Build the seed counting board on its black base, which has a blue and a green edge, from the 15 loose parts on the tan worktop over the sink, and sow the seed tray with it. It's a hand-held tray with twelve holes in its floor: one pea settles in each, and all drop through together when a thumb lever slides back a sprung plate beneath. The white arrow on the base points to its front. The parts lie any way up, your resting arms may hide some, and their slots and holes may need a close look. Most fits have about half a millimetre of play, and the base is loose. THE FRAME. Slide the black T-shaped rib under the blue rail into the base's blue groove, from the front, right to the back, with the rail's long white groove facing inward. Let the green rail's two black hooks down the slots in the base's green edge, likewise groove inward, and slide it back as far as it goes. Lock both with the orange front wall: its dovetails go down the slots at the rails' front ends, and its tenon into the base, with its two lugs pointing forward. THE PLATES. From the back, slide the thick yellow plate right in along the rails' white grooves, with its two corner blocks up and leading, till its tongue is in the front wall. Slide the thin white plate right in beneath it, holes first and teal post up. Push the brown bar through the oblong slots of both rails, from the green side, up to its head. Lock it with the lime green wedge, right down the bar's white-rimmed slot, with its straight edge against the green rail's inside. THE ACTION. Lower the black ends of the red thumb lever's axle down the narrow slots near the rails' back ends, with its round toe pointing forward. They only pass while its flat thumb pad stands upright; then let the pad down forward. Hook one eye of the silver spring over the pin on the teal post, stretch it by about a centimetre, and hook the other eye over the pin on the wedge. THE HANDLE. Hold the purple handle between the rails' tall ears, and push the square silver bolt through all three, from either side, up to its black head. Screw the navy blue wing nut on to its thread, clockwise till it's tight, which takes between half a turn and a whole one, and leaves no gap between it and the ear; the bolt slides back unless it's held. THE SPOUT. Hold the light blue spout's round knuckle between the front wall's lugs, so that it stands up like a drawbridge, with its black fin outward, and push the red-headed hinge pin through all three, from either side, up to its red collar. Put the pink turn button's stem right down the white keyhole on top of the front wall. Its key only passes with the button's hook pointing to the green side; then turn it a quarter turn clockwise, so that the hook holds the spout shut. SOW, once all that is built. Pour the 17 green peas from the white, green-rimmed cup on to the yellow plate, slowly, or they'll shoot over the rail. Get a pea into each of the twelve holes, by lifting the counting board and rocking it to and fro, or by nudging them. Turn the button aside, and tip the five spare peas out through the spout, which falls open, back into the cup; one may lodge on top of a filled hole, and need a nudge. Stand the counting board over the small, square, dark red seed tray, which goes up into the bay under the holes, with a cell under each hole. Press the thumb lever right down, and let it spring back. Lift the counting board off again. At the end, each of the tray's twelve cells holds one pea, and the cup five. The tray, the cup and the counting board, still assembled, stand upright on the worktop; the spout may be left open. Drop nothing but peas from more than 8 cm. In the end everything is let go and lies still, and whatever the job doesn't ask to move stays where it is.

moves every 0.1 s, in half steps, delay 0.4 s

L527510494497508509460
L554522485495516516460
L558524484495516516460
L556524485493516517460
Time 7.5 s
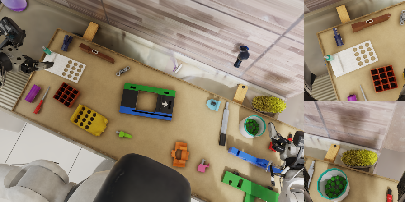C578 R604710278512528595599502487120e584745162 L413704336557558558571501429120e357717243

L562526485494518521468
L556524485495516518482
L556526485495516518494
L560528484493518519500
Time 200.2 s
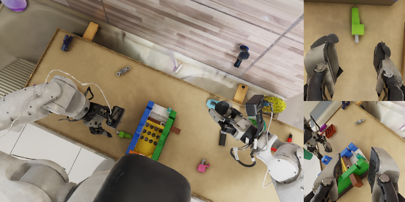C578 R544706288427522565564558551035e599666174 L465747276554578469462490408044e359691262

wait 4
L510514493
L517526488499500502500
L516526483
L512522486
L508514491
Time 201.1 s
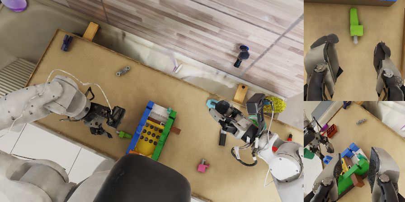C578 R544706288427522565563559551035e599665174 L466748275554578468462489408044e360690264

L506510492
L506510494
L506510494
L506510494
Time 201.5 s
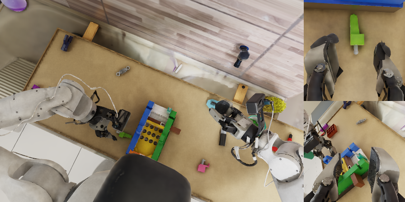C578 R544706288427522565563559551035e599665174 L469753273553578467462488408044e362686268

L506510494
L505506494
L503506495
L505506496
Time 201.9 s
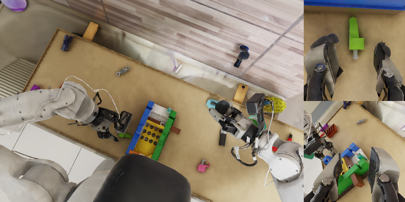C578 R544706288427522565563559551035e599665174 L470755273553578467462488408044e364684269

L503504497
hold
L500500500500500500460
L500500500500500500460
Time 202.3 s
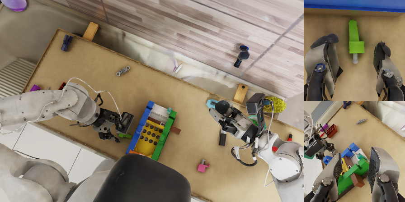C578 R544706288427522565563559551035e599665174 L471756272553578467462488408044e365683271

L500500500500500500468
L500500500500500500481
L500500500500500500481
L500500500500500500481
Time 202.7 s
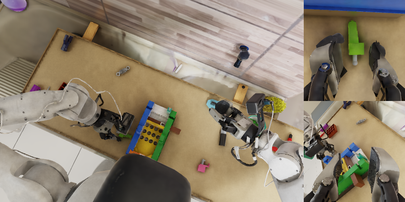C578 R544706288427522565563559551035e599665174 L472756272553578467462487409025e365683271

hold
L500500500
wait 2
R476494511501500502488 L500482500
R453488523501502502488 L500464500
R447496525499500498493 L498450521
R453504525 L492446542
R463508524 L491450553505498496490
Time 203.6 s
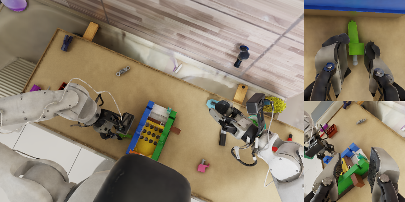C578 R543705289427522565563559551033e599665175 L471756271553578467462487409019e365683271

R481508512 L513452550506500494490
R495504504 L533452544506500492490
L539452545508502493490
L523472526505502496490
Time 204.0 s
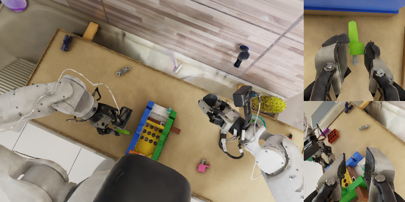C578 R534704294427522565563558551024e597661182 L470747276553578466461487409019e365682270

L527472525508502493490
L540462529510504486490
L549456537514504485490
L528476523508502493490
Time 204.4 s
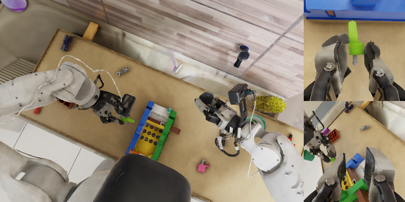C578 R533705295427522565563559551024e596660184 L476738284556577469460492409019e368677273

L530476522511502488490
L542466529517506480490
L539468526516504483490
L540468527517504480490
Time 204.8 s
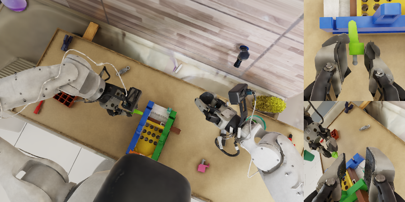C578 R533705295427522565563559551024e596660184 L483731290561574473458502409019e372673276

L547464531521508475490
L549464531521508475490
L546468528521506475490
L545470524523506472490
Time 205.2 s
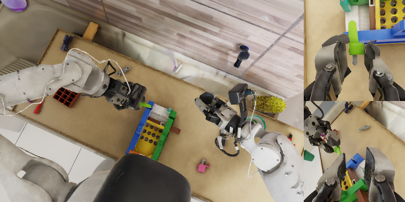C578 R533705295427522565563559551024e596660184 L491725295570569479456517412019e374672278

L542472521523508472490
L541474519523508472490
L541476519523506472490
L541480512521508475490
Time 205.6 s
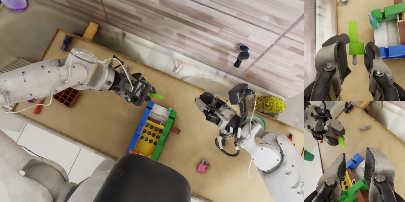C578 R533705295427522565563559551024e596660184 L501718302581557486457541419019e376672281

L540482509520508477490e524494518
L527488506512504486490
L521496500508502491490
L524494497508502491490
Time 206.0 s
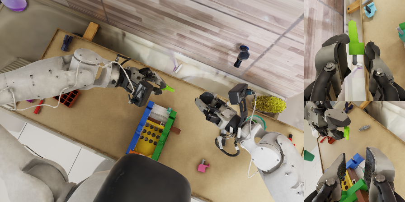C578 R533705295427522565563559551024e596660184 L510712306591541490464563431019e379674283

L523498493505502494490
L520496496505502494490
L516496497505502494490
L512498498
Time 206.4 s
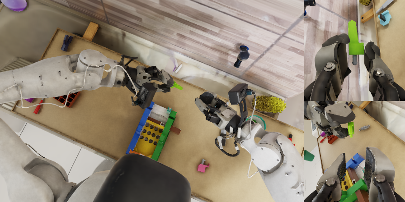C578 R533705295427522565563559551024e596660184 L516710306594532491469573438019e382673286

L510498499503500497490
L510496499
L510498497503500495490
L511496496
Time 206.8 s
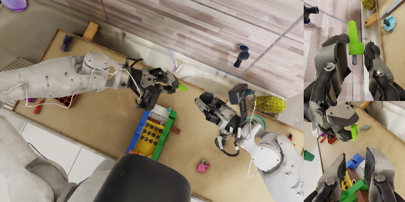C578 R533705295427522565563559551024e596660184 L519709305595529490471575441019e385673288

L507500496
L504498499
hold
hold
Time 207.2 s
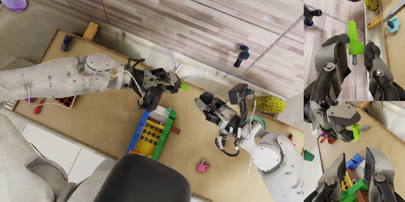C578 R533705295427522565563559551024e596660184 L521709305596526491473577443019e386673289

hold
R488504514501498502500
R478508524
R477512522499498502500
R483510518
R491506511
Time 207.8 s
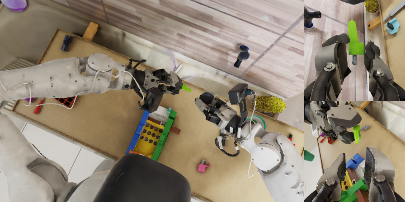C578 R532705296427522565563559551024e596660185 L522709305596526491473577443019e387673289

R490504507
R490502509
R490504509
R492504509
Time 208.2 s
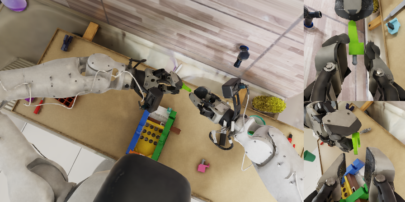C578 R528707300426521564562559552024e595659191 L522709305596526491474577443019e387673289

R492504509
R492502509
R494502506
R497502503
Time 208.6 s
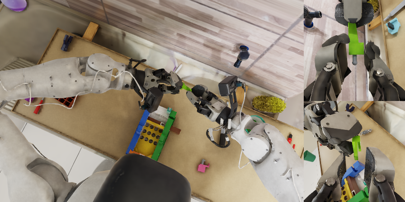C578 R526707302426521564562559552024e594658194 L522709305596526491474578443019e387673289

hold
R501500502498498501476
R501500502500498500476
R500500500500500500488
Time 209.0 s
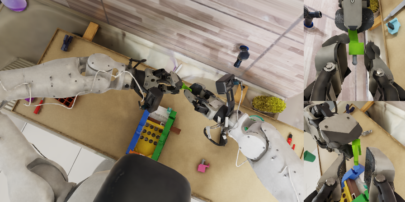C578 R525708303426521564562559552024e593658196 L522709305596526491474578443019e387673289

R499500498500500500495
hold
hold
hold
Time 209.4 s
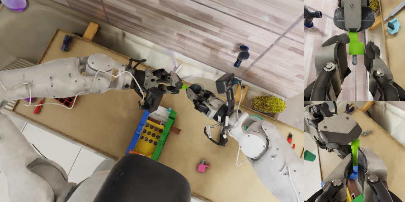C578 R525708303426521564562559552005e593658196 L522709305596526491474578443019e387673289

hold
hold
hold
L500500500500502500518
L500500500500502500518
L500500500500500500515
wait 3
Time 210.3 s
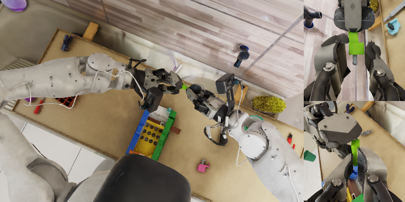C578 R525708303426521564561559552005e593658196 L522709305596526490473578443026e387673289

hold
L470492503
L442486508
L459486509
L463482516509500489495
L451478524517504480495
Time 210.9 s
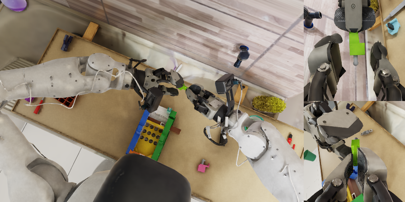C578 R525708303426521563561560552005e593658196 L521709305596526490473577443035e386673289

L456484528512500484500
R484504495489498512496 L458490521514502483500
R469508487477494522496 L450488515522508476500
R459514481474492525496 L443500513524510476500
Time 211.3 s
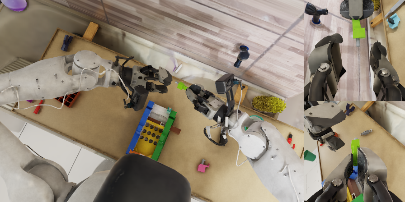C578 R525708303426521564561559552005e593658196 L512705307597521490477582447033e378676284

R459512481475494527496 L445508504525512480500
R458514479475492527496 L446518489526514484500
R458514478474492525496 L446524481526518484500
R459514481474492525496 L447532470524520489500
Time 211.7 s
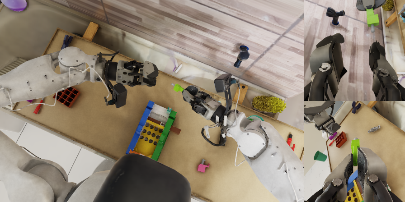C578 R521708301423520560554571546005e593659198 L502702310599508487488591461031e372681279

R459512481476492524496 L450540467525518492500
R473510487484496515496 L468526478515512495500
R475508487486496515496 L482528474511512496500
R473508485484494517496 L488532462516516497500
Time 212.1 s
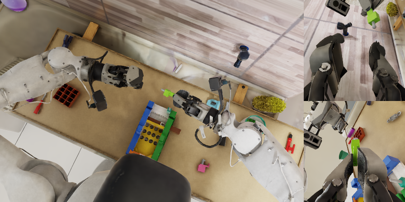C578 R513710298417515554537587533005e594662202 L491705306597498475497598481031e369684276

R472510484484494517496 L490536459514514498500
R483504491490496509496 L495518476508508498500
R478504488489496512496 L498508492
R473506487484496517496
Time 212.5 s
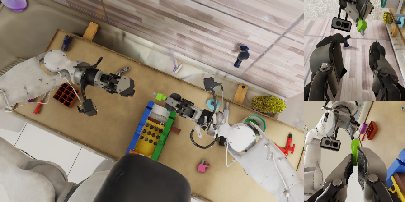C578 R508712296414510549524594523005e594664205 L485711300593499464499600495031e368686275

R473510485484494515496
R483504491490496509496
R485504492492496509496e506518505
R485504492492496509496e506518506
